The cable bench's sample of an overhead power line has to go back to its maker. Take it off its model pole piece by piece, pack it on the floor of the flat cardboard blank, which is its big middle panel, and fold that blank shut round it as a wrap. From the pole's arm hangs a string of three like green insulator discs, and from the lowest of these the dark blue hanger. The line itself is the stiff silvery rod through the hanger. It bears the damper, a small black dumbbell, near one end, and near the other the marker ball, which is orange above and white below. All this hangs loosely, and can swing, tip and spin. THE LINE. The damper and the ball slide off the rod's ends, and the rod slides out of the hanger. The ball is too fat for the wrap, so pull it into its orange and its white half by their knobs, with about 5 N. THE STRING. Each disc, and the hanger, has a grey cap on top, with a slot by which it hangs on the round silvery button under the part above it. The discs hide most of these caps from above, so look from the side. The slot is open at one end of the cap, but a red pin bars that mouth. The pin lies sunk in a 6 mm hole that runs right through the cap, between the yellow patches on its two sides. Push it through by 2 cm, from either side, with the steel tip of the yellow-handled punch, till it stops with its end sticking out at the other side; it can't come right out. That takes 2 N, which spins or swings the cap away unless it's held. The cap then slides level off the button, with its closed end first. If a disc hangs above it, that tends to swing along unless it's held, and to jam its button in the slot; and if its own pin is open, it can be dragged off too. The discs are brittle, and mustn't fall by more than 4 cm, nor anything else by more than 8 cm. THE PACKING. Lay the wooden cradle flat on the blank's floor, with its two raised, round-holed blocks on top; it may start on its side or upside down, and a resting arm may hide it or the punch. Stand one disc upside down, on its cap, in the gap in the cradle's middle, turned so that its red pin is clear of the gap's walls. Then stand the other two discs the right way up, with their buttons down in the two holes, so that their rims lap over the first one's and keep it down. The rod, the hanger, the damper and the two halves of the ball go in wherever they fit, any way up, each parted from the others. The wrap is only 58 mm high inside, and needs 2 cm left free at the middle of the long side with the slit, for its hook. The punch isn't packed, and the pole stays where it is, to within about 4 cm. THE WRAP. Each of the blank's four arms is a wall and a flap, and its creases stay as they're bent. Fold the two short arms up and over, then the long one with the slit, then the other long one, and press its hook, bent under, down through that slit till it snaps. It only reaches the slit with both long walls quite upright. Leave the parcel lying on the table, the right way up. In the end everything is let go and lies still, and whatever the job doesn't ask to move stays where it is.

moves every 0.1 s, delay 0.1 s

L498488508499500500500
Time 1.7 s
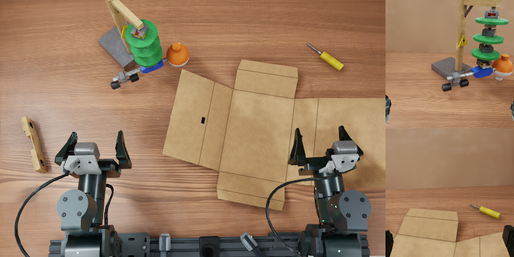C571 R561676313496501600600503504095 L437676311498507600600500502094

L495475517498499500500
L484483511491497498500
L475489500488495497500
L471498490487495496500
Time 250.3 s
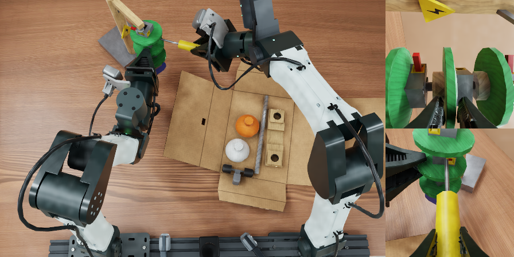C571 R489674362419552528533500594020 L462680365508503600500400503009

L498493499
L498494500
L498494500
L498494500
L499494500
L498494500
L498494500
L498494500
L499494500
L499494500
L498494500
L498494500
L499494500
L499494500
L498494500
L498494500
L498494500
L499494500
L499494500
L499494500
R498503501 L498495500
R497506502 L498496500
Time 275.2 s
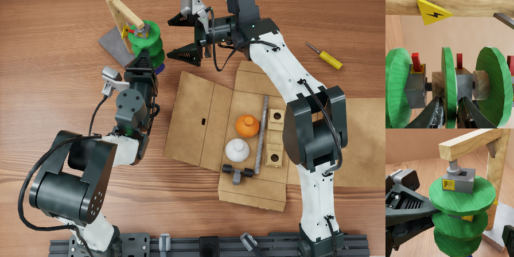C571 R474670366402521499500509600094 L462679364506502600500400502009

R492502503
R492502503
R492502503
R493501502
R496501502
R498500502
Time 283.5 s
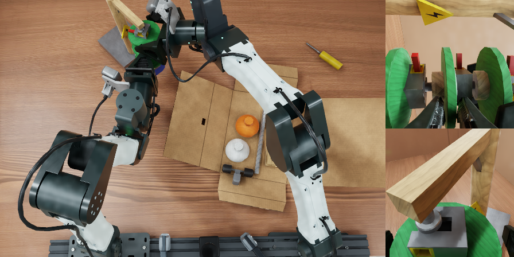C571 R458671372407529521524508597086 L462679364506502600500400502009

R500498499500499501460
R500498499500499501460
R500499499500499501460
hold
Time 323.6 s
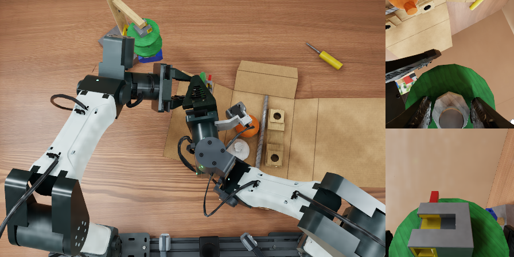C571 R496667336487501599508600500094 L496669331592537510510453587029

R505492478 L498498503
R507491472 L498498503
R510499469 L498498503
R511501469 L497499503
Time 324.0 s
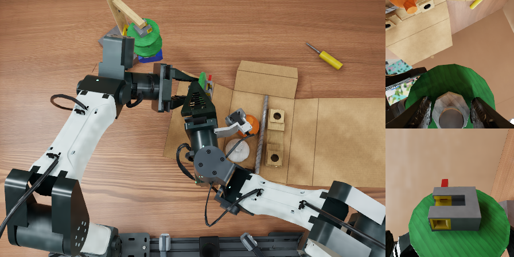C571 R495665331487500599507600501094 L496669331593537510510452587029

R512502469 L497499504
R512503470 L497499504
R521499490502500494500 L498499503
R530495510505497489500 L498499503
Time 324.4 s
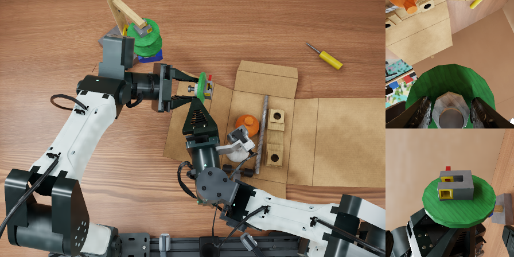C571 R495664322486499599506600501094 L496668331593537510510452587029

R529493517506495488500 L498499503
R525492520507491485500 L503502502505503504490
R521492521508488483500 L509504501510506507490
R518493518508488484500 L511503503513507508490
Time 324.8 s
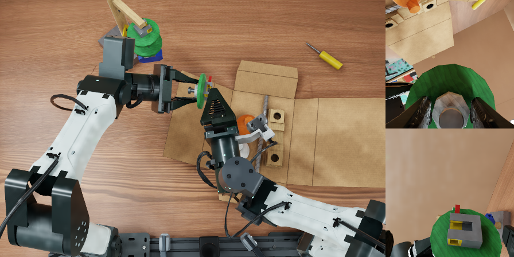C571 R507661328485496599516598507094 L496669330592538508511454588029

R516493518508486483500 L513503507518509510490
R516493519509485482500 L513507508518509511490
R514494516508486484500 L511509510517508510490
R512496515508485483500 L512511510518508511490
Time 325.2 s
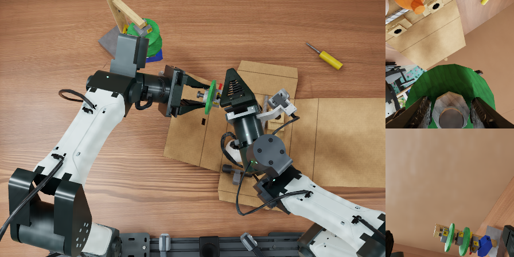C571 R516657337478491597529594515094 L501669327590544503524445580029

R514495516508484482500 L512512510518509512490
R512495514507486484500 L512511510517508511490
R510492515509484484500 L512511511517509511490
R512489519511483484500 L513512510518509512490
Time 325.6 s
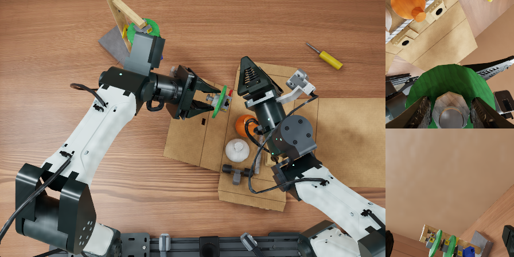C571 R524657345468491594542588523094 L506672326586551501537438569029

R510490518510486486500 L511511511517508511490
R509493517510485485500 L511512510517509512490
R512495520511484484500 L512512511517509512490
R512496518510486486500 L511511511516508511490
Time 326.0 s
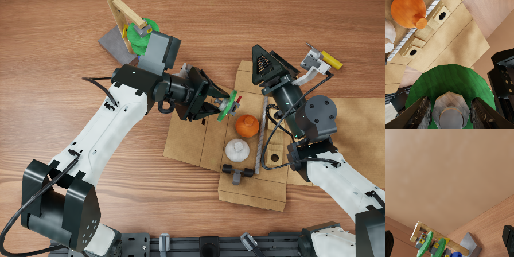C571 R530656352459490591549581532094 L510674324582558499547434558029

R511500517510486485500 L512512511517509511490
R513501518511485484500 L512512511517509512490
R514502517511487485500 L511512511516508512490
R514507517510487485500 L511512511516508512490
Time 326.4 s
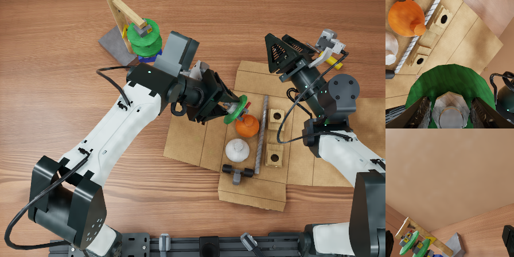C571 R539657362448489585556570544094 L515676323575566499560432541029

R515509518511486484500 L512512511517509512490
R516509518510488485500 L511512512516508511490
R517512517511488485500 L511512511517509512490
R517514517511488485500 L511512511517509512490
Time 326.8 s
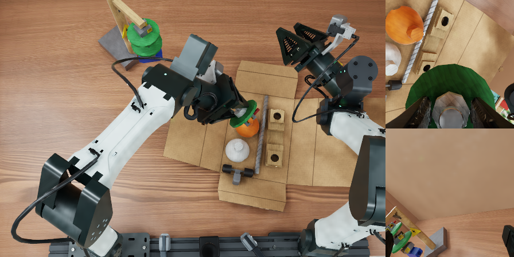C571 R546661369438491578560558554094 L520678322570572500569433526029

R518516518510489485500 L512511512517509512490
R519520517510489485500 L512512512516508512490
R519521518511489485500 L511512513517508512490
R520524518510489485500 L511512512517508512490
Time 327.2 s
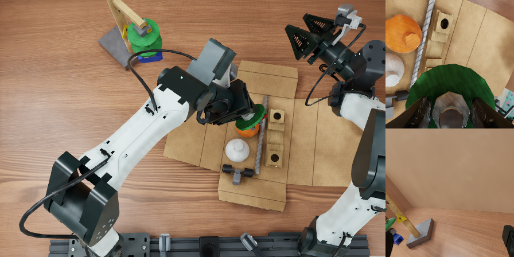C571 R551666376431493572562547563094 L524680321564577503576436512029

R521527518509489485500 L511512512517509513490
R521525518511489485500 L511511513517509513490
R521524519513490485500 L511511513517509512490
R522525519513490485500 L511511513517508512490
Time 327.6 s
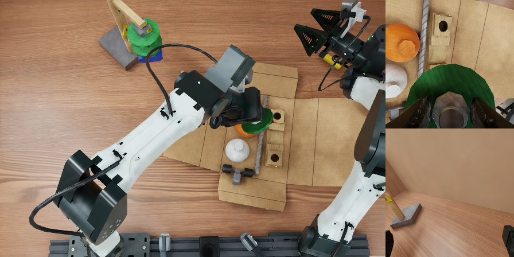C571 R560676385424499565561533572094 L529683319557582507582444494029

R522526519513490484500 L512511513517508512490
R523525518515490484500 L512511513517508513490
R524523519518489483500 L512511513518509513490
R524523520520489483500 L512511513518509513490
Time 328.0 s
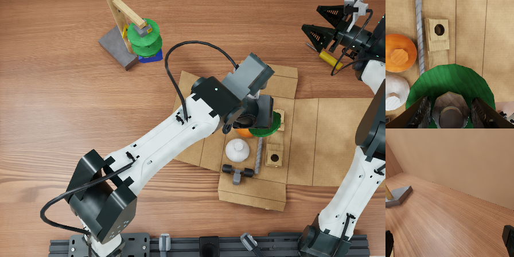C571 R567686393418507557557527578094 L533685318550585512585453479029

R525522520523489482500 L511511513518508513490
R517513512523492485500 L514511513519510514490
R509504505525494488500 L516512513521511515490
R503498500517496493500 L518512513523512516490
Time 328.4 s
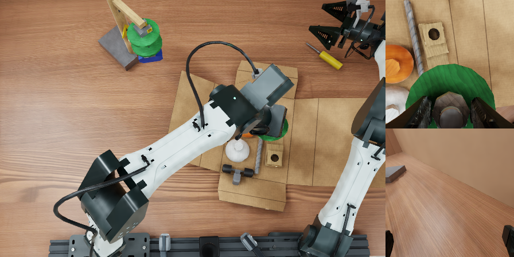C571 R574694399415514551553513584094 L539687317544588519586465463029

R501497499509497498500 L518513513524513517490
R501500498505498500500 L518514514524512516490
R501502498503498501500 L517515515524512516490
R500503497 L510519517519507512490
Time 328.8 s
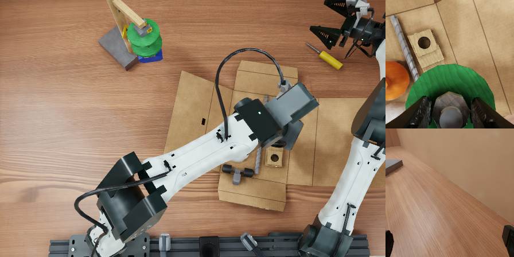C571 R574692399415513551552501586094 L545691315537589528582483445029

R500503497 L505519518514504509490
R501503497 L499520518509501507490
R501503497 L495523515506499507490
R501503497 L494526513505499507490
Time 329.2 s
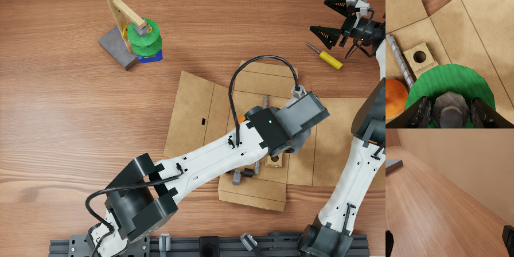C571 R574692399415513551551500586094 L549693316536586535579492439029

R501503498 L493527512504499507490
R501503498 L493526511504499507490
R501503498 L494525511504499507490
R501503498 L494524511504499507490
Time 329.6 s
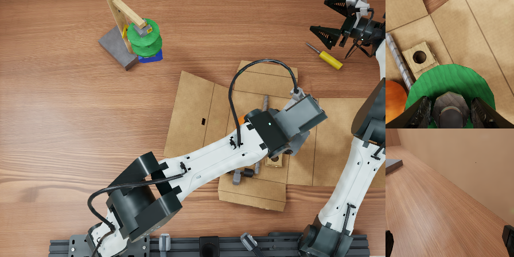C571 R574692399415513551551500586094 L549697317536586536579493439029

R501503498 L494521511504499507490
R501503498 L494519510504499507490
R501503498 L494517510504498506490
R501503498 L494516510504498506490
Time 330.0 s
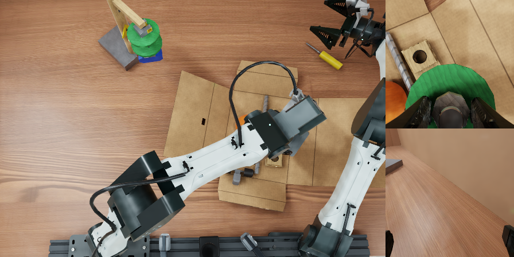C571 R574692399415513551551500586094 L549698317535586536579494439029

R501503498 L494516510503499506490
R501502498 L495515510503499506490
R501502498 L495515509503499506490
R501502498 L495515510503499506490
R501502498 L495515510503499506490
R501502498 L495515509503499506490
R501502498 L495514510503499505490
R501502498 L495514510503499505490
R501503499 L495514509503499506490
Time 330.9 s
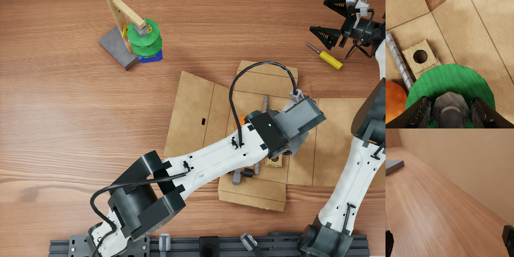C571 R574692399414512550550500586094 L549699317535586536579494439029

R502503499 L495514510503499506490
R502504499 L495514510503499505490
R501503500 L495514510503499505490
R501502500 L495514509503499506490
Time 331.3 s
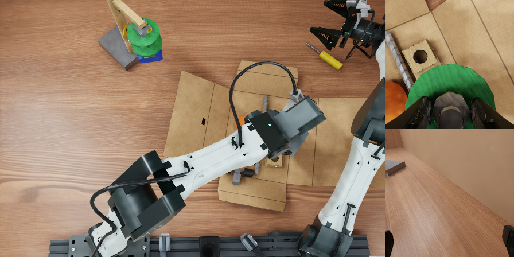C571 R574693398414511550550500587094 L549699317535586536579494439029

L495514509503499506490
L495514510503499505490
L495514510503499505490
R501502500 L495514509503499506490
L495514510503499506490
L495514510503499505490
L495514510503499505490
L495514509503499506490
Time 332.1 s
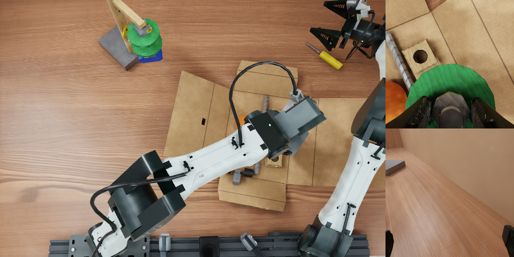C571 R574693398414511550550501587094 L549699317535586536579494439029

L492520512504498508490
L491524514505497509490
L489527515505497510490
L490524514505497509490
L492519512504498508490
L493515511504498507490
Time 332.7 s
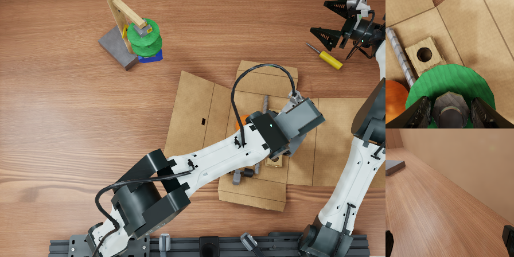C571 R574693398414511550550501587094 L548702318531587538580497440029

L493514511504498506490
L494513511504498506490
L497506508503500504490
L500499505502501501490
L500500505
L499500505
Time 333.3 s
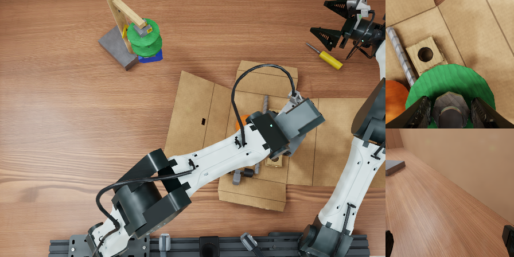C571 R574693398414511550550501587094 L547702318531587538580498440029

L499500506503500502490
L498500507503500502490
L498500507503500502490
L498500507503500502490
L498500507503500502490
L498500507504500502490
L498500507503500502490
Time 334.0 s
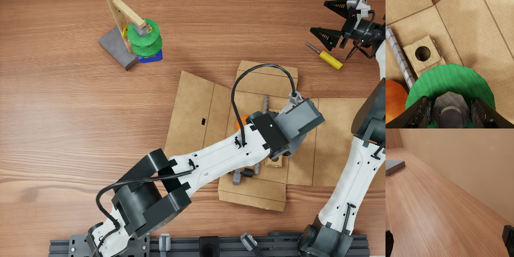C571 R574693398414511550550501587094 L548703318531588537579497439029

L498500507503500502490
L498500507503499501490
L499500507503499501490
L498500506503499501490
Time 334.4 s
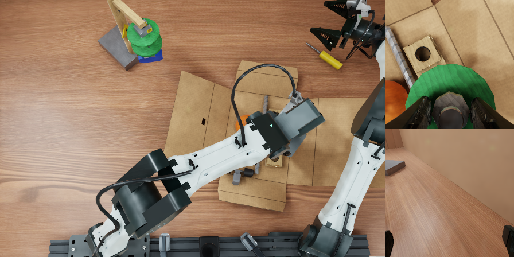C571 R574693398414511550550501587094 L548703318531588537579497439029

L498505507503499501490
L498510507503499501490
L497511506502499502490
L495514505502499503490
L496516506502499502490
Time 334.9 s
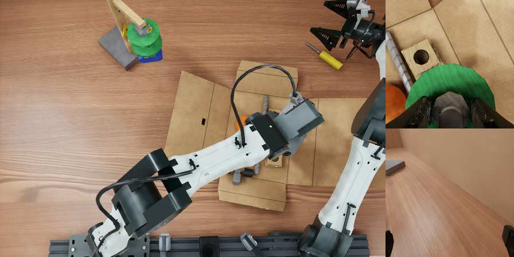C571 R574693398414511550550501587094 L549703318533587538579497439029

L495518506502499503490
L494519505502499503490
L495519505502499503490
L494521505501499504490
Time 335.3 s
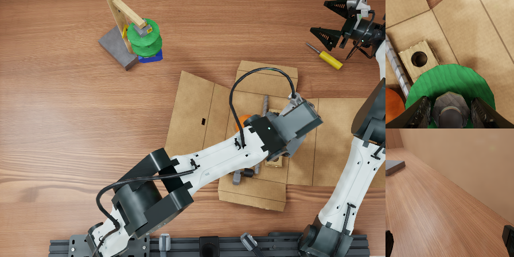C571 R574693398414511550550501587094 L549705319535586539579496438029

L494519505501499504490
L495518505501499504490
L494518504501499504490
L494517504501499504490
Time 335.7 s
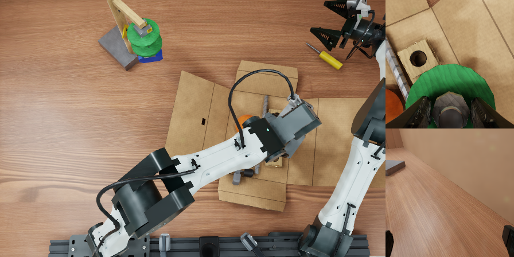C571 R574693398414511550550501587094 L549706319535585539578496438029

L494516504501499504490
L495515505501499504490
L495514505501499504490
L495514505501499504490
L495514505501498504490
L495514504501498504490
L495514505501498504490
L495514505501499504490
L495514505501499504490
L495514505501499504490
L495514505501498504490
L493519506501498506490
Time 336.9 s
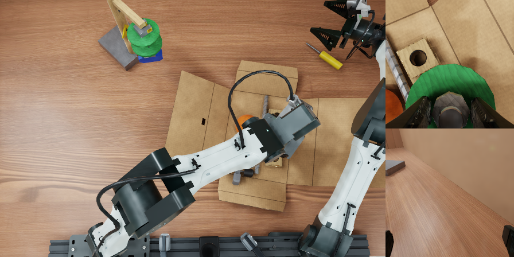C571 R574693398414511550550501587094 L549707319535585539578496438029

L492521506501498506490
L492520506501498506490
L493516506501498505490
L494513505501498504490
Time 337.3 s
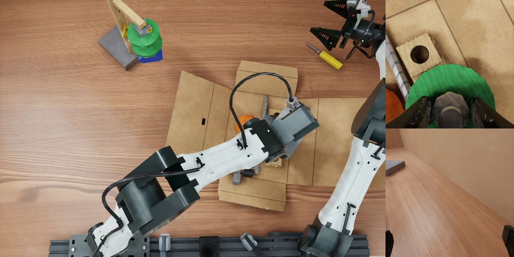C571 R574693398414511550550501587094 L548710319532586539579499439029

L495510505501498503490
L495509505501498503490
L496509505501499503490
L498502503501499501490
L500496502501500499490
L500497502
L500497502
L500497502
L499497502
L500497502
L500497502
L499497502
L499497502
L499497502
L500497502
L499497502
L499497502
L499497502
L498497503
L497497504500499500490
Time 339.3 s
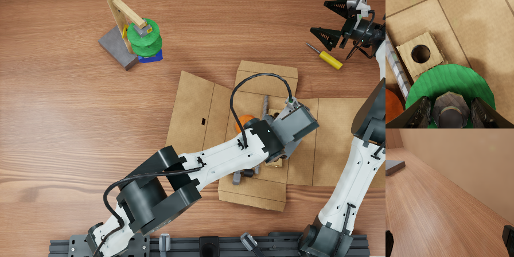C571 R574693398414511550550501587094 L548711319531586539579499439029

L497497504
L497497504
L497497504
L497497504
L497497504
L497497504
L498497503
L499497502
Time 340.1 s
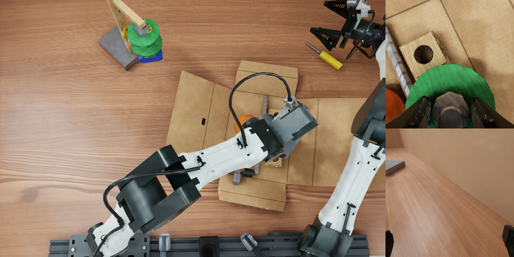C571 R574693398414511550550501587094 L547711320531586540580499439029

L501497501
L501496500
L501496500
L501496501
L501496501
L501496501
L502496501
L502496500
L502496501
L502496501
L502499501
L501502500500500500490
L501504500
L500507500499500501490
L500507500
L500507500
L500507500
L501507500
L500506500
L500506500
L500506500
L500506500
L500506500
L500506500
L500506500
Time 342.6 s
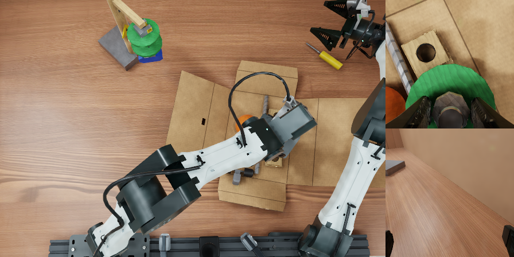C571 R574693398414511550550501587094 L546712320530587539580500440029

L501504500
hold
hold
hold
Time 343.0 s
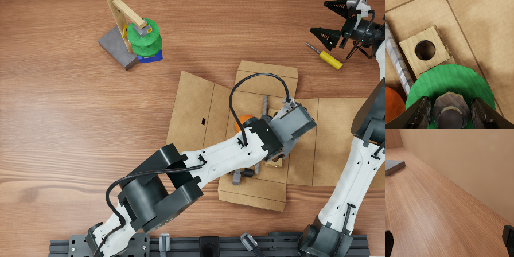C571 R574693398414511550550501587094 L546713320529588539580500440029

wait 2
L501499501
L501498501
L501498501
L501498501
L501498501
L501498501501500500514
L501498501501500500514
L501498501501500500512
L501498501
L501498501
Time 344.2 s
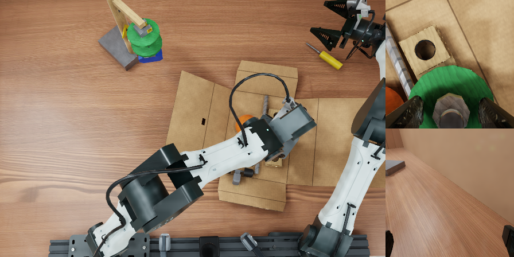C571 R574693398414511550550501587094 L546713320529588538580500440042

hold
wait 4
L500490499
L499481499
R485500496500497500495 L500476499
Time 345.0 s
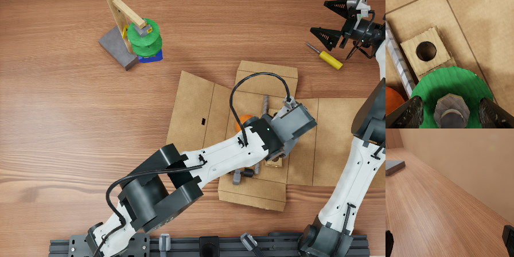C571 R574693398414511550550501587094 L546712320528588539580501440042

R470500492500494500495 L501472499
R460501488499492500500 L501469499501500497500
R462496489500492500500 L502471499502500496500
R459487489503491499495 L502468499502500496500
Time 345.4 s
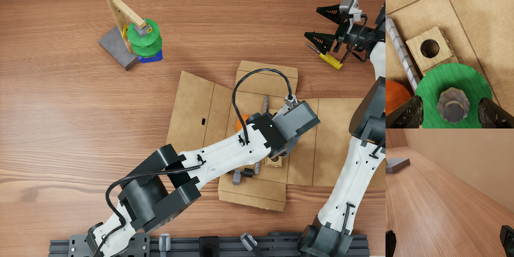C571 R568698396412512546547504588090 L545710320526589537580502440042

R459482488504491499495 L502464499502500496500
R455481486504490499500 L502461499502500495500
R464479489505492499500 L503464499503501495500
R462479488506492499494 L488469498501499491500
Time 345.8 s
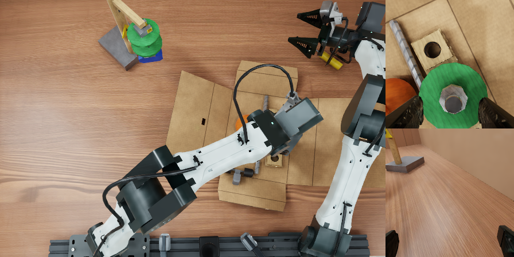C571 R557699394408513538539506592086 L545705319526589537580502440042

R461480486505492500494 L473475497500497487500
R455480485504491500500 L458480494497495485500
R463480488503492500500 L466487494496496489500
R462480488503492500494 L468491492494497489500
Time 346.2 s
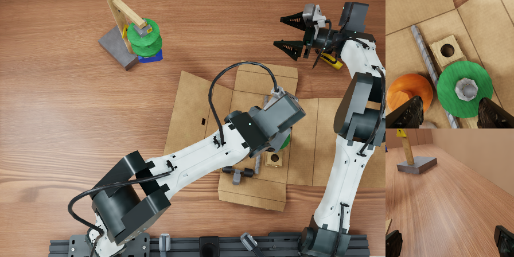C571 R547699391406512532533504594080 L539699320533585540581496442042

R461480487504491500494 L468494491493497486500
R456480485504490500500 L460494492492496485500
R464480487504492500500 L471492493494497487500
R463480487505492500494 L475491494494497487500
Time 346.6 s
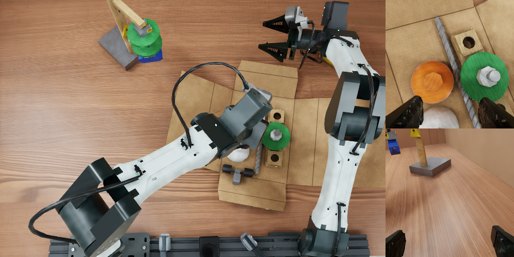C571 R536699388404512524525505597075 L528698321540582540583485446042

R462480486504492500494 L474494496493497486500
R456481484504491500500 L466494499492496484500
R464481487504492500500 L475494497494498487500
R464481486503492501494 L478494496493499487500
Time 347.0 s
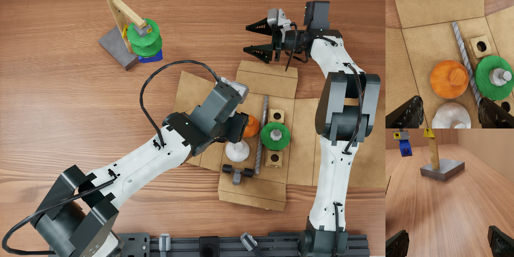C571 R522699384402512515515504599069 L517696325549577541584472453042

R464481487503492501494 L477494497493499485500
R457481486503491501500 L469494501493497483500
R464482487502492501500 L479494496494499487500
R463483487502492501495 L481494495494500486500
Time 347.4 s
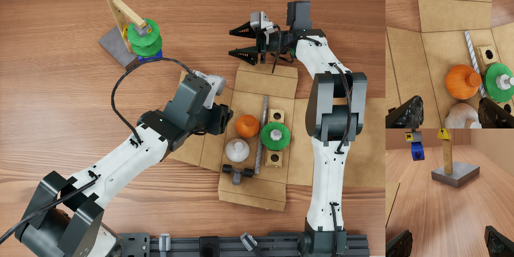C571 R511698381401512507507502600064 L508694329556572541582461458042

R463483488502492501495 L479494496494500484500
R458484488501491501500 L470494500493498483500
R465485490501492501500 L480494495493499486500
R464491489500492500494 L483493494494500486500
